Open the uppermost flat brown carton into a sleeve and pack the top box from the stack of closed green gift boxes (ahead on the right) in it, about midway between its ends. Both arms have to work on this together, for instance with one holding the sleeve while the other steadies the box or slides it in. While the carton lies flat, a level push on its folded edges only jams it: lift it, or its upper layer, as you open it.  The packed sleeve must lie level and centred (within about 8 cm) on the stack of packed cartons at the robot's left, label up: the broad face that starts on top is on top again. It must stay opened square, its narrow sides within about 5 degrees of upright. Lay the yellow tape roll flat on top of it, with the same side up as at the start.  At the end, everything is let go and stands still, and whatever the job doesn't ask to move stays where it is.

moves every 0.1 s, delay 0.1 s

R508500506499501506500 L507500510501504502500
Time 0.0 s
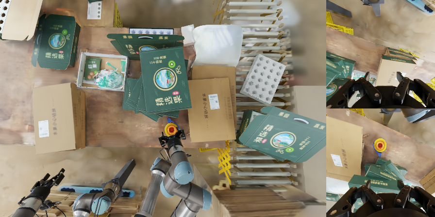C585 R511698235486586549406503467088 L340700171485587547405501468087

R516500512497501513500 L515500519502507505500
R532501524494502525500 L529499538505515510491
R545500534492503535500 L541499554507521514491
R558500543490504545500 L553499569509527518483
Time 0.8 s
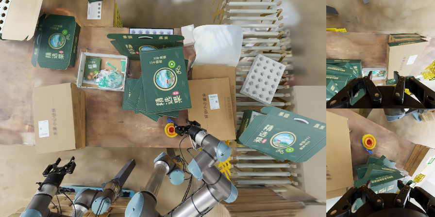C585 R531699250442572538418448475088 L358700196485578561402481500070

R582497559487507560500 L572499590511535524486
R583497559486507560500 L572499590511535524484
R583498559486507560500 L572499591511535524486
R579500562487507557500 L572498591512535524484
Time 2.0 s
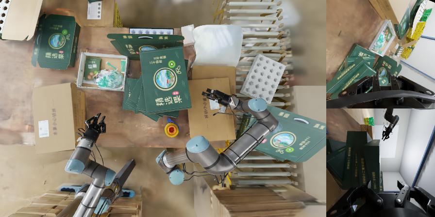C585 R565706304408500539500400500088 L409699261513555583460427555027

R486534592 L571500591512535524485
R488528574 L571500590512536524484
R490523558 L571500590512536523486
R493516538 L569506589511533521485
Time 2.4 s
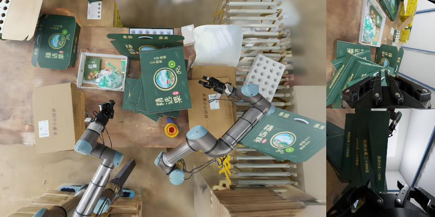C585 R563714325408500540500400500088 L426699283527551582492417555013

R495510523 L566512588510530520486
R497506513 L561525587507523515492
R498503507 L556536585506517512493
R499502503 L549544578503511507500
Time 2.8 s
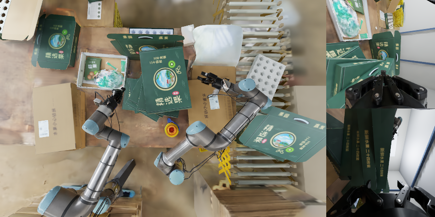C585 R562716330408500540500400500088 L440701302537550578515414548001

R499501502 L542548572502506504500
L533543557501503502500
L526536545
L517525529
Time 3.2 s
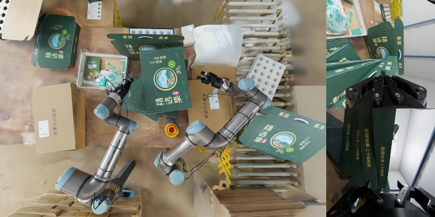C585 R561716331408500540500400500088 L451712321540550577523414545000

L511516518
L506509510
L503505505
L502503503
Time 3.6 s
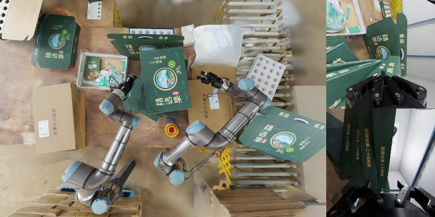C585 R561717331408500540500400500088 L453716325540550577523413545000

L501501501
hold
hold
hold
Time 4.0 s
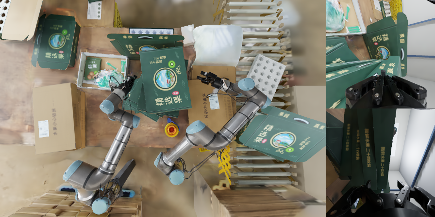C585 R561717331408500540500400500088 L453716326540550577523414545000

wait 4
R500500499 L510500502
R500499499 L521500503
L530500504500501501500
L537500505
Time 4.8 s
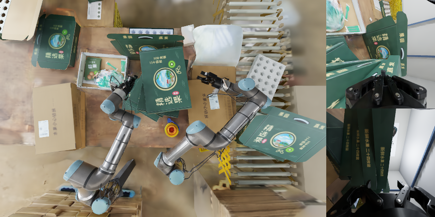C585 R561716330408500540500400500088 L456716326540550577523414545000

L538500504
L539500503
L538501502
L538501501
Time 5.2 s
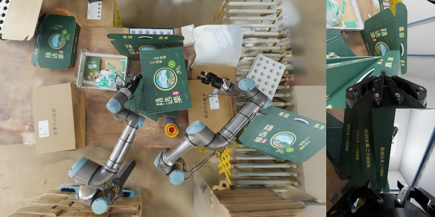C585 R561716330408500540500400500088 L464716327540551577524414545000

L542501499
L542501499
L539501499
L536501499
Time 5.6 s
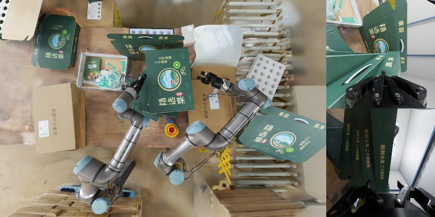C585 R561716330408500540500400500088 L473716328540551577524414544000

L528501499
L519501499
L503499493
L490498486
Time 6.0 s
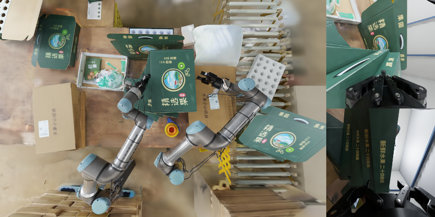C585 R561716330408500540500400500088 L478716328540551577524414544000

L478495477
L468491470
L470489454502499498514
L477490440504498498509
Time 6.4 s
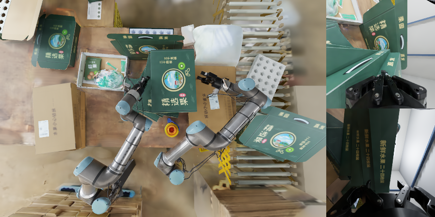C585 R561716330408500540500400500088 L475716323540551576524414545000

L487489422505498497520
L494489408507497497520
L498489398507497496521
L499489392508497496520
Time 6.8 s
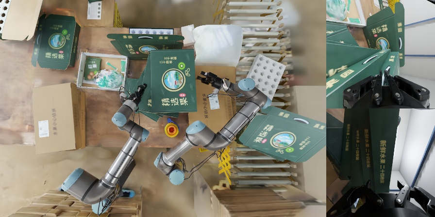C585 R561716330408500540500400500088 L471713306540547579522412542014

L499489389508497496524
L499489388508497496522
L499492391509498495524
L499494393511499494522
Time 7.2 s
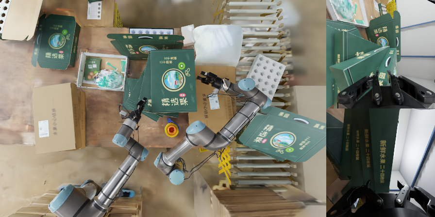C585 R561716330408500540500400500088 L472710277539540583518408536038

L498503402517504490533
L498511410522509486530
L497518423526513484536
L496523434529515483534
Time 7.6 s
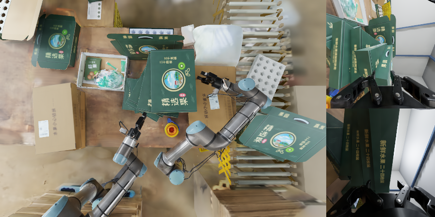C585 R561716330408500540500400500088 L472712254545524586511403521064

L500519457523513486523
L503515477517509490515
L504509489510506494505
L503505497505503497500
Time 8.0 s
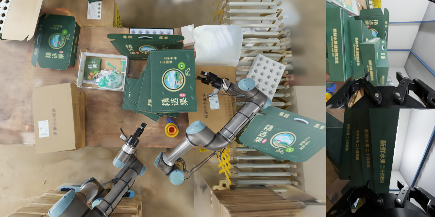C585 R561716330408500540500400500088 L473716244555503583502400502086

L501503499503501499500
L500501500
hold
hold
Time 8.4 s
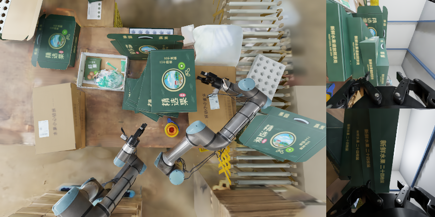C585 R561716330408500540500400500088 L473717244556501583501400500087

hold
hold
hold
R494500497499505499500 L494500503500506500500
R489501493499509499500 L488499506500513500500
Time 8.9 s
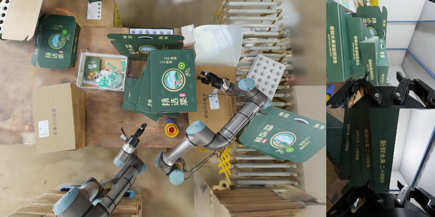C585 R561716330408500540500400500088 L473716244556500583501400500087

R480500498499509499500 L480499509500521499500
R472500503500507500500 L473499512500528499500
R467500510500504500500 L473500511500527500500
R462500515 L475500509499524500500
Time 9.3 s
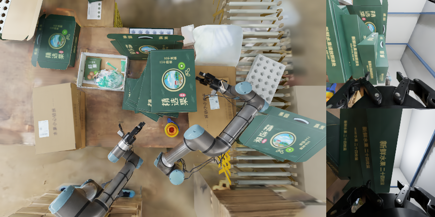C585 R558716330411501546500400501088 L469716246568499574500400499087

R466500516 L481500506499517500500
R469500515 L488500503499511500500
R478500511500500500460 L493500501500506500500
R486500507500500500460 L497501500
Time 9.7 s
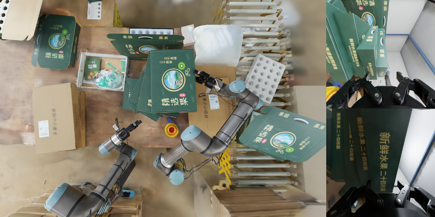C585 R549716334412501547500400501088 L465716248578500562500400500087

R492500504500500500460
R495500502
R495499492500502500460
R494499483500504500460
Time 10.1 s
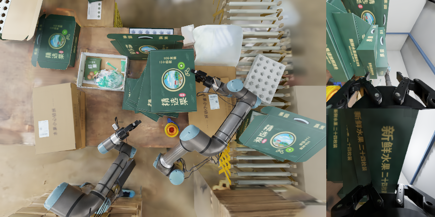C585 R547717335412501547500400501066 L464716248580500560500400499087

R493498473500506500460
R493497467500507500460
R494497463500508500490
R494497461500509500490
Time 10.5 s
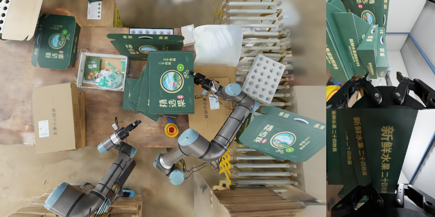C585 R545717329414500551500400501066 L464716248580500560500400499087

R494497460500509500490
R494498460500509500490
R494498463500508500490
R495498466500508500490
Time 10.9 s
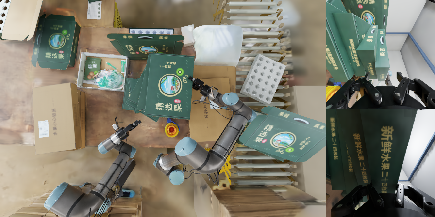C585 R543716320418500557500400501066 L464716248580500560500400499087

R497498475500506499490
R498499483500504499490
R500499490
R500499495
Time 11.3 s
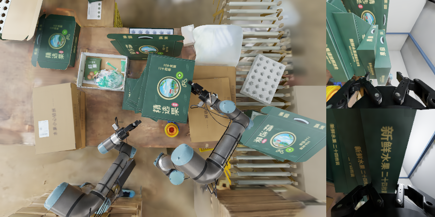C585 R542716314421501561500400501066 L464716248580500560500400499087

R501499497
R501499498
R501499499
hold
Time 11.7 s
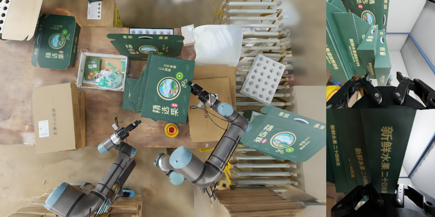C585 R542716314421501561499400501066 L464716248580500560500400499087

hold
hold
hold
hold
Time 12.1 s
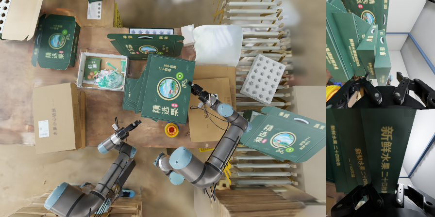C585 R542716313421501561499400501066 L464716248580500560500400499087

L501499501499491500500
L503499501499482500500
L505498501499468500500
L507497500499458500500
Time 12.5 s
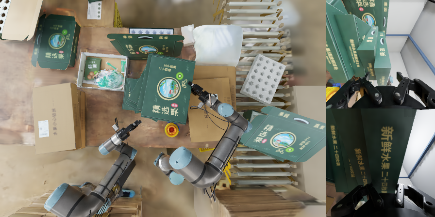C585 R542715313421501561499400501066 L465716249574500567500400500087

L509498506499460500500
L510498512499465500500
L513499522500476500500
L517500531500485500500
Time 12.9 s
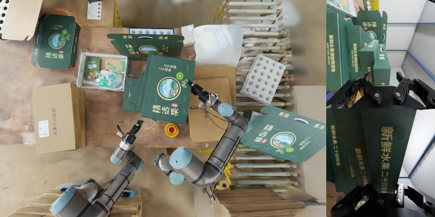C585 R543716314421501561499400501066 L467715251549500587500400501087

L519501535500492500500
L519501535500496500500
L514501527500499500460
L509501518500499500460
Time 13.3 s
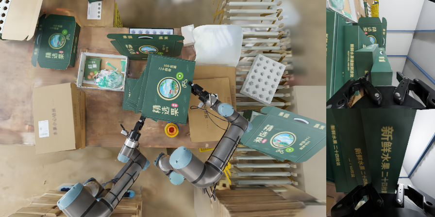C585 R543716314421501561499400501066 L471715259543500590500400500087

L505501511499500500460
L503502506
L501502503499500500460
L501499501500500500460
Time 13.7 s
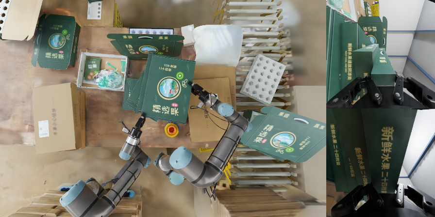C585 R543716314421501562499400501065 L472715261543501590500400501065

L501499501500500500460
R499500498 L501499500500500500460
R499500498
R499500498
R498489494 L499489495
R498477489 L497478490
R493460480 L492461481
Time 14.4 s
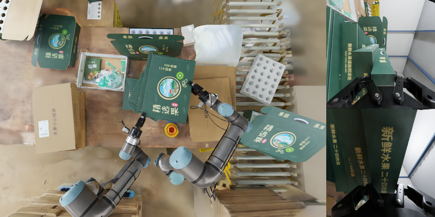C585 R543715313421501562500400501065 L472715261543501590500400501065

R489444474 L489447474
R472445472 L472447472501499500490
R456450473501499500490 L458452471501497500490
R432464478501498500490 L435465474501495500490
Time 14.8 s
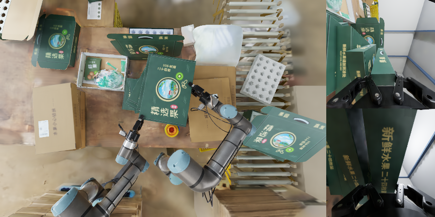C585 R539703308421501561499400501065 L468703255543501590500400501064

R412477482501497500490 L415477477500493500490
R397486486500496500490 L401486480500491500490
R389492487500496500490 L393491481500489500490
R385495488500496499490 L389494481500488500490
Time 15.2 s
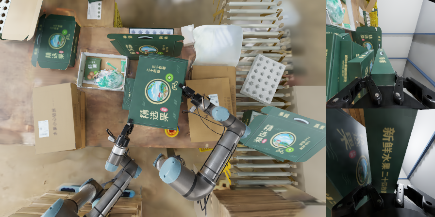C585 R518698304419500559501400500064 L448698250537501593500400501064

R383496488499497499490 L388495481501487500490
R382497488499497499490 L387496481501487500490
R381497488500497499490 L387496481501486500490
R381497487500496500490 L387496480501486500490
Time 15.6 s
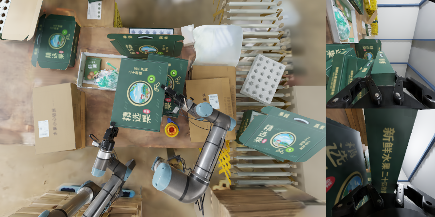C585 R490697302418501557500400501064 L422697245527501596500400501064

R382498486500496500490 L387496479501485500490
R383499483500496500490 L389498476501485500490
R384500480501496500490 L390499474501485500490
R387502476501496500490 L392501469500484500490
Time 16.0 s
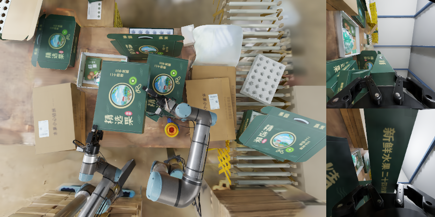C585 R462697299416501555500400501064 L395697240515501599500400501064

R388504473501496500490 L395503466500484500490
R391506468501495500490 L398506461500484500490
R393508465501495500490 L400508457501484500490
R395511460500495500490 L403511452501484500490
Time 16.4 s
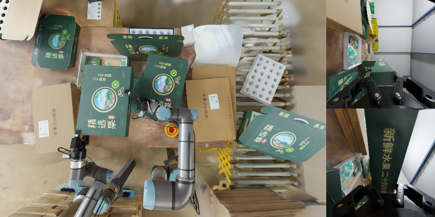C585 R439698293415501552500400501064 L373698233504501600500400501064

R396514457500495500490 L405513448501484500490
R399517452500495500490 L407516443501484500490
R401519448500495500490 L409518439500484500490
R403521443500495500490 L412520434500483500490
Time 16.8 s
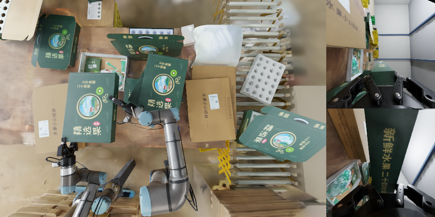C585 R414702284413501549500400501064 L350701221490501600500400501064

R405523439500495500490 L414522430500483500490
R407525435501495500490 L417524425500483500490
R409527432501495500490 L419526422501483500490
R410528430501495500490 L420527420501484500490
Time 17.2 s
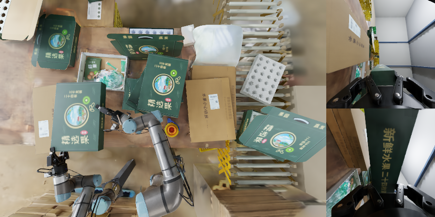C585 R391707270411501546499400501064 L329707204477501597500400501064

R411528429501495500490 L421528419501484500490
R411529429500495500490 L422528419500483500490
R411529429500495501490 L422528418500483500490
R413530429500495501490 L424530419500483501490
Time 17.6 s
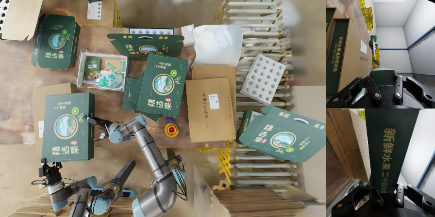C585 R370715253409501542499400501064 L310714185464501593499400501064

R414529430501495501490 L425531420500484501490
R424532435501496501490 L433534427500488501490
R433534440501496501490 L441537434500491501490
R444539445 L450542441501495501490
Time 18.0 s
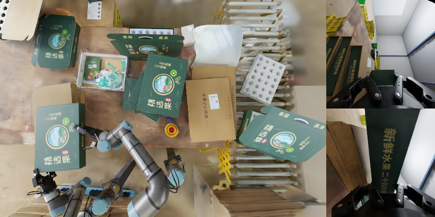C585 R348724235408501538499400501064 L290722164451501587499400501064

R452544449 L456547447501497501490
R462543456 L465546455
R469541462 L471544462
R480535473 L480537473
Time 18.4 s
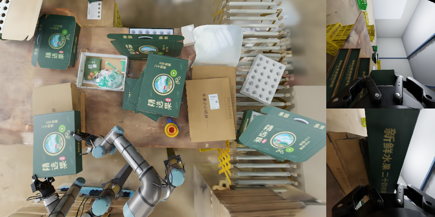C585 R337735223407501537499400501064 L280733152449501586500400501064

R487528482 L488531482
R493518489 L493521490
R496512494 L497513495
R498507496 L498508498
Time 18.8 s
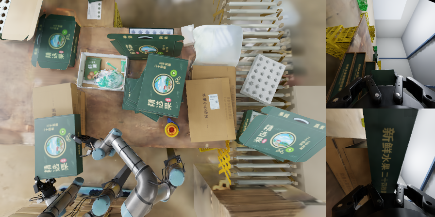C585 R334741220407500537500400501064 L277740148449500586500400500064

R499504497 L499504499
R500502498
R500502498
R500501498
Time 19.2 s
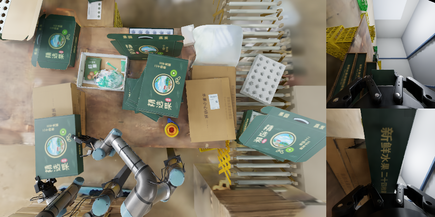C585 R334741219407500537500400500064 L277741148449500586500400500064

R500501498
R500501498
hold
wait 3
R500500499500500500524 L500499500500500499524
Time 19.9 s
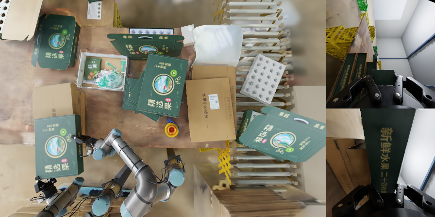C585 R334742219407500537500400501064 L277741148449500586500400500064

R500499499500500500524 L500499500500500499524
R500499500500500500524 L500499500500500500524
R500499500500500500525 L501499500500500500524
R513498495500500500524 L497499500500500500522
